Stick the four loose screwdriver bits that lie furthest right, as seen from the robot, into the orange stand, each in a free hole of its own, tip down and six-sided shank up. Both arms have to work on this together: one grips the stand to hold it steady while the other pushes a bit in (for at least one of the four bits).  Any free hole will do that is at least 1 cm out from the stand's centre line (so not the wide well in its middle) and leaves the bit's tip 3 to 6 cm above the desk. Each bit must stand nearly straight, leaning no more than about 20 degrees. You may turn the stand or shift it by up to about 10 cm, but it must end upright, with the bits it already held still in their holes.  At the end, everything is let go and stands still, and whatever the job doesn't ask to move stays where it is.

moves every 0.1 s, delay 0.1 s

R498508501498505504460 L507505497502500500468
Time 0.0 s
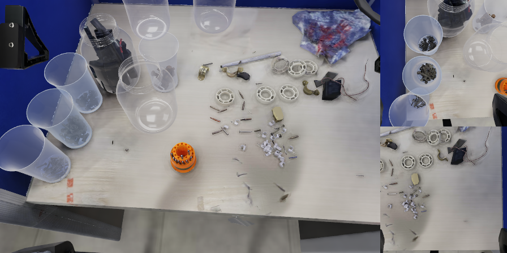C563 R572567303503590544600500493098 L437566311505588546600498493098

R496517503495509507460 L513510495503499500468
R492533506491520514460 L527517489507499500486
R489544510488528519460 L536520485511496500500
R484557513483538522473 L545527479513494499500
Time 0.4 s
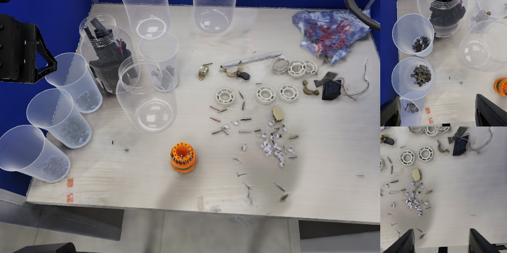C563 R572574303501593537598506482037 L444572310506587550599499489067

R481564514480545524492 L547533477514491499500
R479568514478550522500 L547538476514488498500
R478567513476553520500 L543539478515485498500
R479562512477552515500 L540537482516482498500
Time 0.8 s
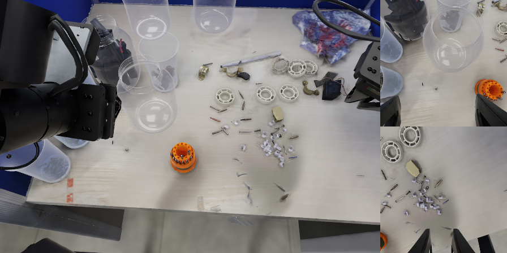C563 R568594307494598518583515446020 L462583302509579560598501483067

R480558512477551511500 L538535484518481497500
R484551509481543507500 L537533487520480496500
R487548507485535505500 L537532489521481496500
R490542504491523503500 L529536493519483496500
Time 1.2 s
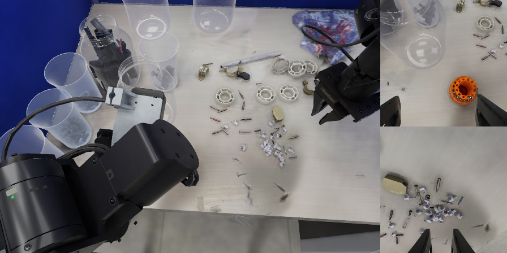C563 R563615310486599496547503412020 L481597293508570571599504485067

R491538503496513502500 L521538497517485494500
R492531501498507502500 L509537500513488494500
R493526500498504502500 L503537502509491495500
R494520500 L498534502506494497500
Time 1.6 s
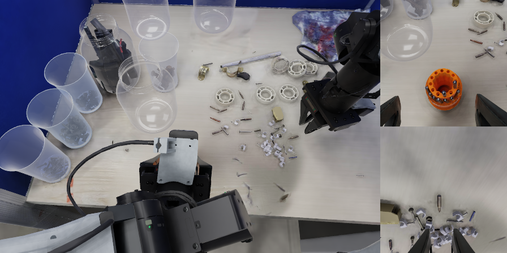C563 R561629311484598492529497404020 L492616290500560580600504497067

R494516501 L497532501505496498500
R494509501 L497527501504498499500
R495505501 L497523501503499500500
R495503502 L498515501
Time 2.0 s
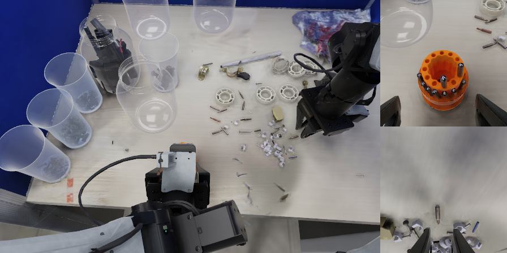C563 R561633311484598491528496404020 L492628290499558581600502500067

R495502502 L497511501503499501500
R495502502 L498505501
R495502502 L498501501
R496502502 L499498501
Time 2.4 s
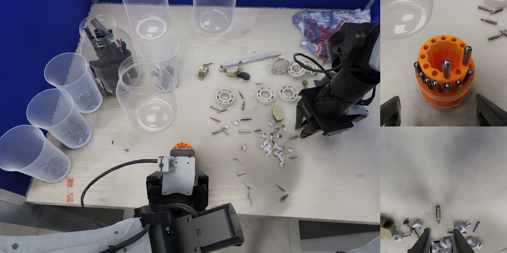C563 R561634311483598491528496404020 L491632290498558581600502500067

R497502501 L499498501
L499498501
hold
hold
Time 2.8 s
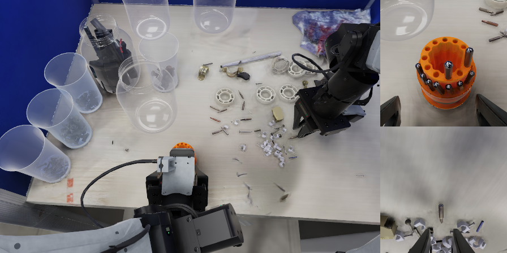C563 R560634311483598492528497404020 L491632290498557582600503501067

hold
hold
hold
R503501498 L503500505
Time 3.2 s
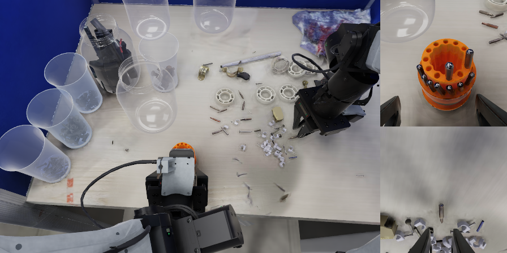C563 R560634311482598492528497404020 L491631290498556583600503501067

R506503497 L506501511
R506507496 L505502514
R505509498 L503502516498500503500
R504510498 L503501514498501503500
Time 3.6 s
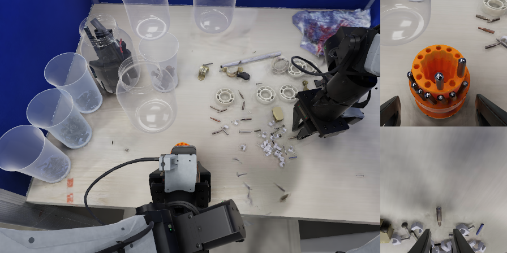C563 R560636311482598492528497404020 L492632293498555584600500502067

R504510499 L504500512498502502500
R504510500 L505499508498502501500
R504509501 L504500505497502501500
R504509502 L504500503497501501500
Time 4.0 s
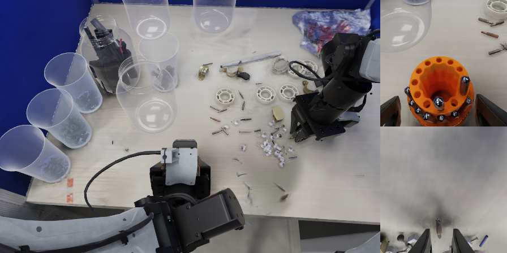C563 R560639311482598492528497404020 L492632295498554584600502502067

R504508503 L504499503
R504505502 L504499504
R504503501 L504498504
R504504501 L504498503
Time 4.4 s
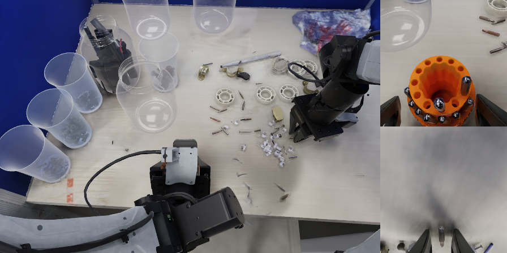C563 R560641311482598492528497404019 L492632296497555583600502502067

R504504501 L504498501
R504504501 L502499501
R504504501
R504504501
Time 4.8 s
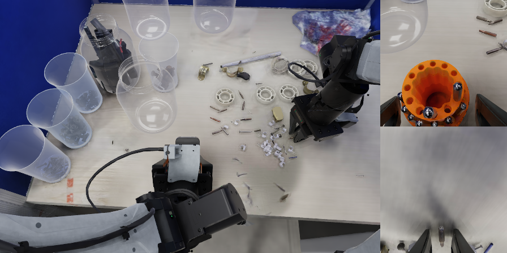C563 R560641311482598492528497404019 L493632296498557582600503501067

R504504501
R504504501
R504504501
R504504501
R504504501
R504504501
R504504501500499500481 L500499500501500499476
R504504501500499500481 L500500500501500500476
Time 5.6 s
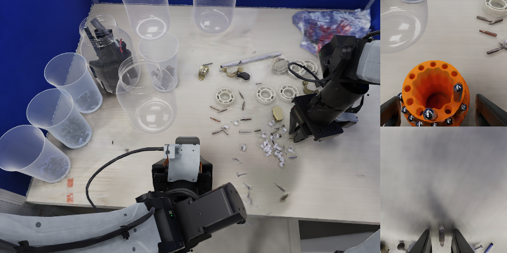C563 R560641312482598492528498404012 L493632296498557582600503501061

R504503497 L500500500500500500489
R508502496 L500500500500500500491
R507502495 L500500500500500500491
R505502496 L500500500500500500490
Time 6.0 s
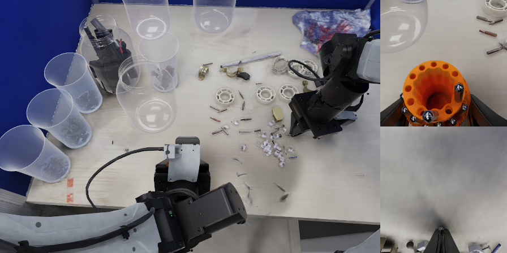C563 R559641313481598494528499404003 L493632296498557582600503501053

R505502496
R505502496
R505502496
R505502496
R505502496
R504502497
R504501497
R504501498
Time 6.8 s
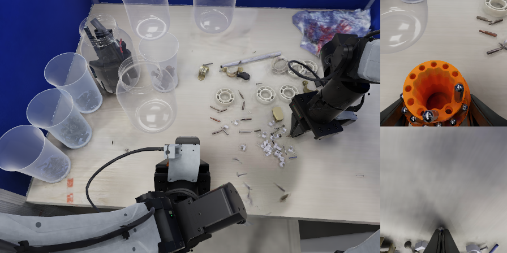C563 R560641313481598493529499404003 L493632296498557582600503501053

R503501499
R503501500
R503501500
R502501500
R502501500
R502501500
R502501500
R502501500
R502501500
R502501500
R502501500
R502498500
R502495500
R502490500
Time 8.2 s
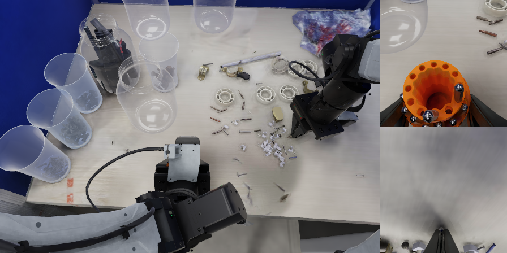C563 R560641312481598492529498404003 L493632296498557582600503501053

R501486503
R500474507504500499498
R499463512506500500498
R499455517508500500498
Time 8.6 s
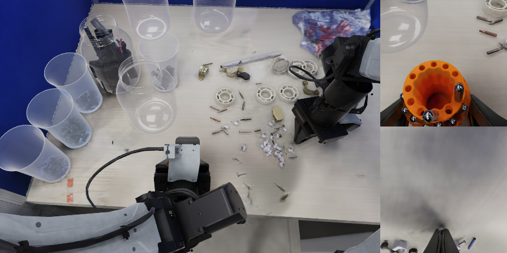C563 R561640308482597485529491405003 L493632296498557582600503501053

R499450519511500500498
R499453519512500500498
R498457518512500500498
R498467516511500500498
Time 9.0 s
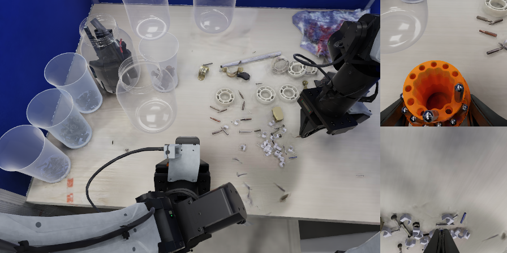C563 R561631309483597483529488405003 L493632296498557582600503501053

R497474514511500501498
R497477513510500501498
R497477513510500501498
R497477513510500501498
R497477513511500501498
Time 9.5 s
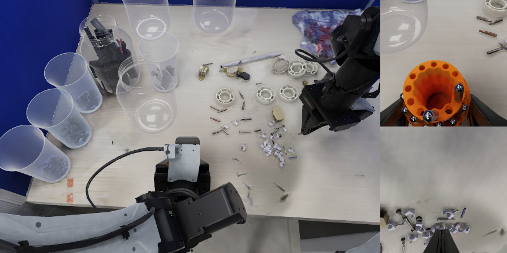C563 R561629309483597484529489405003 L493632296498557582600503501053

R497480511509500501498
R497488507506500501498
R497496504
R497500501
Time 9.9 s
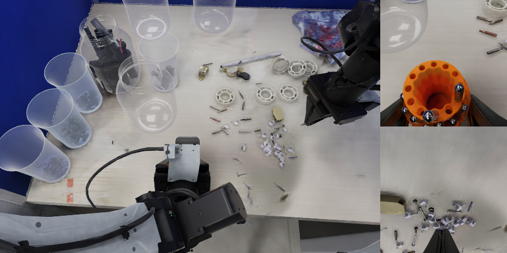C563 R562623312484598491529496404003 L493632296498557582600503501053

R498500500
hold
hold
hold
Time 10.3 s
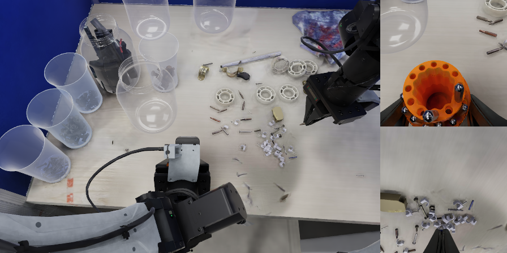C563 R561623312483598492529497404003 L493632296498557582600503501053

hold
R494500498505495500498 L498498501500505500490
R488499497510490501498 L496496502500509500490
R478498492518479502498 L488498503500517501490
R467499487523470502498 L483502503499524504490
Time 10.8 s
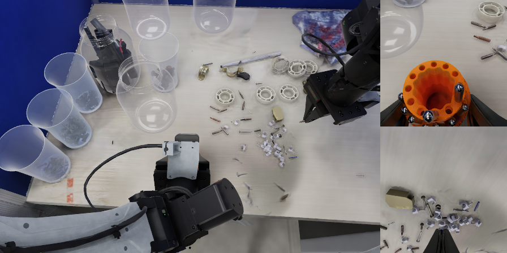C563 R561622313483599498531504405003 L494631297502556583600499498053

R458498483529461501498 L481506502499531508490
R454498481533456500498 L484510500498536510490
R452499480535453498498 L491512497498537509490
R452501479535452497498 L498513494497536508490
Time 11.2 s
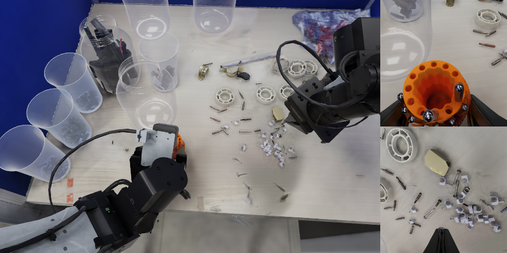C563 R548619312477591533564540434003 L485629303521554582597497477053

R452503478536453494498 L505512490497532506490
R452504478537454493498 L508509489498527503490
R452504477539455491498 L510505488499520500490
R453505477540457490498 L509504489499514499490
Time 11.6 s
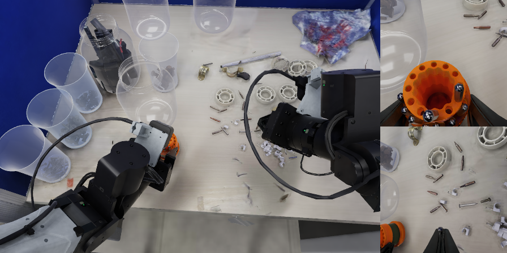C563 R532615309459569559584554495003 L483632304536557574589502455053

R455507477539461490498 L507503490499509499490
R458509477538465490498 L504503491499506499490
R463512478534470490498 L502503492499504499490
R466516478530473490498 L502503493499504499490
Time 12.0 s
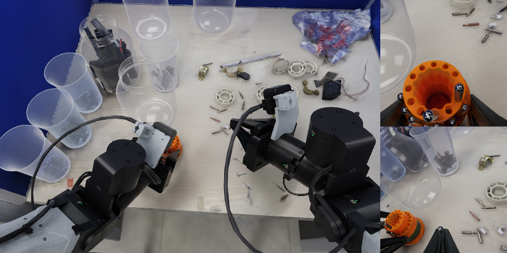C563 R519610306440541568579538548003 L485632303540557571586502449053

R471521481525478490498 L501503494499503499490
R474521483522481491498 L501503496
R475523485512487492498 L500503497
R474523487504492493498 L500503498
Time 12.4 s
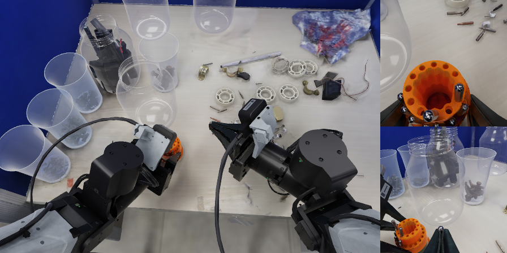C563 R507608303424517563565506576003 L485632302543557570584502447053

R480519492499496495498 L499503498
R487516499498500496498 L499503498
R494511503498503497498 L499502498
R497506504499503498498 L499502498
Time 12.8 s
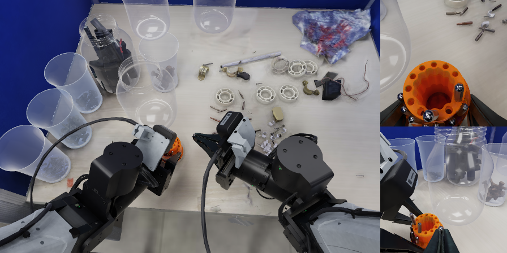C563 R501612300420519557559503581003 L485632302544557570584501446053

R499504504 L499502499
R499504504 L499502499
R499504503 L499502499
R499504503 L499502499
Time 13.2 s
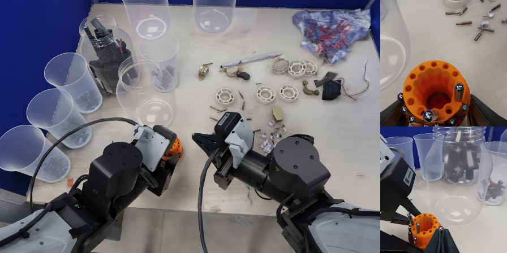C563 R500613300421520558560502580003 L485632301544557570584501446053

R499504502 L499502499
R499503501 L499502499
hold
hold
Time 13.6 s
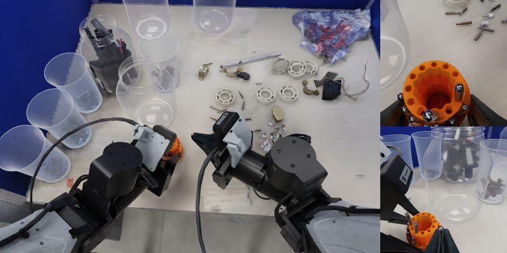C563 R500614301422521559561502580003 L485632301544557570584501446053

hold
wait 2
R493502504
R487504507
R483507510
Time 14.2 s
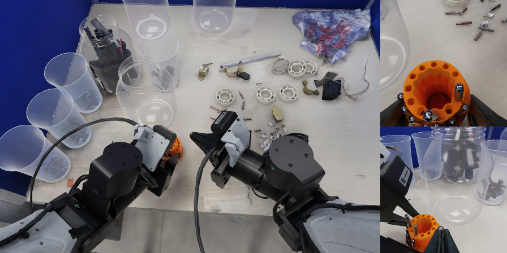C563 R499614302422520559560502580003 L485632301544557570584501446053

R482508512
R483507511
R486505508
R490503506
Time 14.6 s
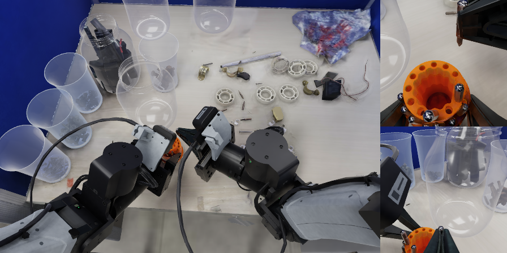C563 R492616305421521558559500581003 L485632301544557570584501446053

R493502505
R497502503
R499502502
R501501501
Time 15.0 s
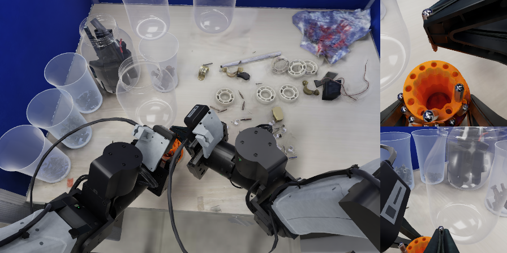C563 R489616306422521559560500580003 L485632301544557570584501446053

hold
hold
hold
R499499500
R496497500
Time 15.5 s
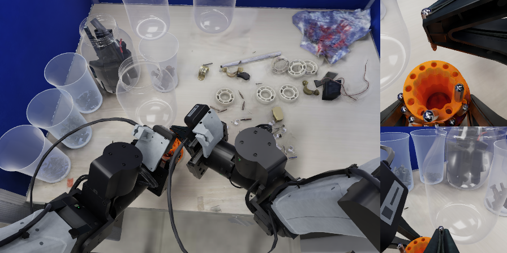C563 R489616306422521559560501580003 L485632301544557570584501446053

R495498500
R495498500
R498502500
R499507500
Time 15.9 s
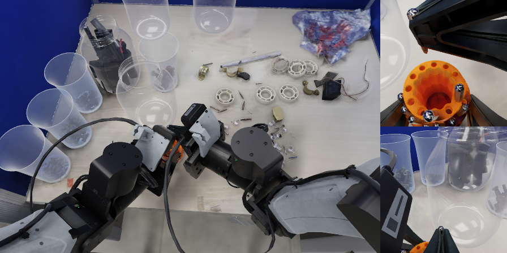C563 R488616306422521559560501580003 L485632301544557570584501446053

R500510500
R500512499
R500510499
R501509498
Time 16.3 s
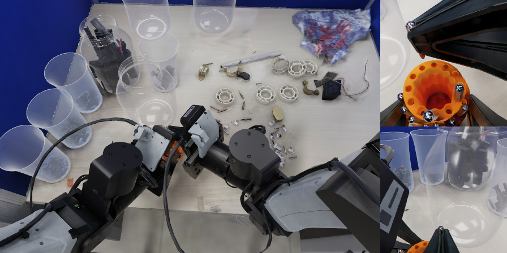C563 R487618307422520559561501580003 L485632301544557570584501446053

R501509498
R501508498
R501510498
R501509498
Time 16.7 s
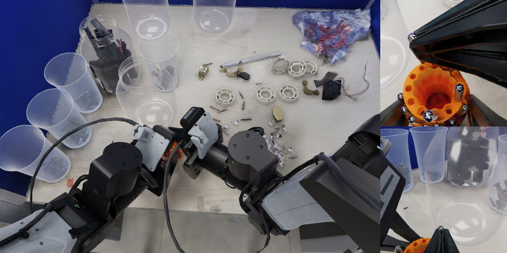C563 R487620307422520559561501580003 L485632301544557570584501446053

R501507498
R501507498
R501504498
R502504499
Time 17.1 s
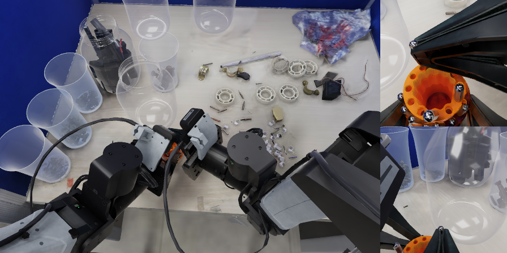C563 R487621307422520559560501580003 L485632301544557570584501446053

R502504499
R502504498
R502504499
R502503499
R502503499
R501503499
R501503499
R501503499
R501503499
R502502499
R502502499
R502502499
R501502499
R501502499
R501502499
R501501499
R501501499
R501501500
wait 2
R501500500500500500517
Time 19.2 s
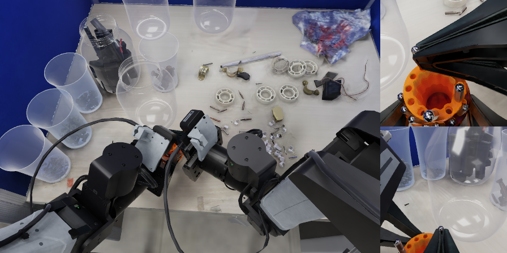C563 R487621307422521559560501580003 L485632301544557570584501446053

R501500500500500500517
R499499501501500501511
R498499499
hold
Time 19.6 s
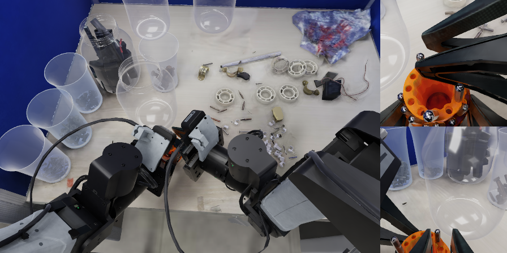C563 R488622307423521560561501579018 L485632301544557570584501446053

hold
R500498499
R502496497
R508491492
R513485487
R525477489
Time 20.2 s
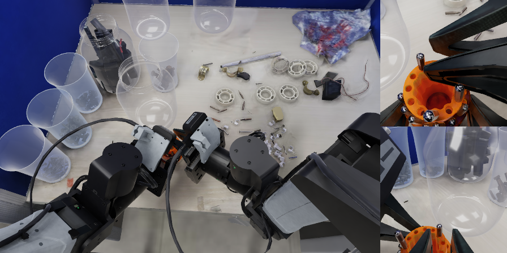C563 R489622305423522559561502579018 L485632301544557570584501446053

R533469494503499502500
R534470502488505505500
R531476506473510507500
R527474514465518511500
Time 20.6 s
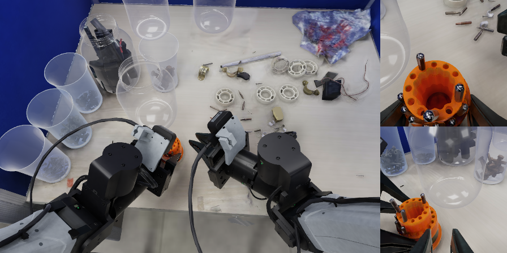C563 R502622302427536559566512574018 L485632301544557570584501446053

R523467527464524515500
R523467533464529516500
R525472533463533515500
R526474533464535513500
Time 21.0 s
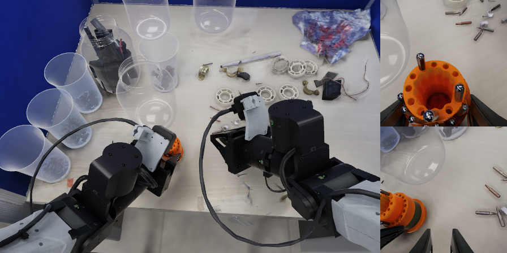C563 R513622305441561552581545538018 L485632301544557570584501446053

R527477535464538511500
R529482535465541509500
R530484535467543507500
R529489535469544505500
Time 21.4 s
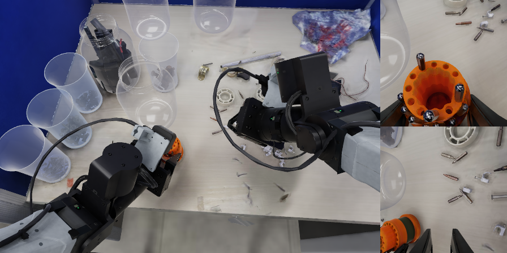C563 R521621310453579540582555487018 L485632301544557570584501446053

R529493535470545503500
R525500532472544500500
R521505530475543499500
R516508525479539497500
